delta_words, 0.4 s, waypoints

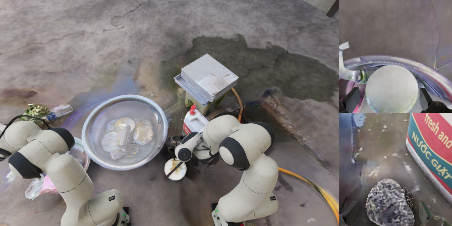R 65 1245 524, -1 88 47, 100 0 3, 87. L -804 1148 426, 24 97 -7, 0 7 100, 87. Camera 1282, 0 84 55, 100 0 0

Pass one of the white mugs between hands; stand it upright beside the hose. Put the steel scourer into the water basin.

R left 2 down 18 away 11 tipaway 0 open 1 L right 9 down 29 tipaway 1 open 1
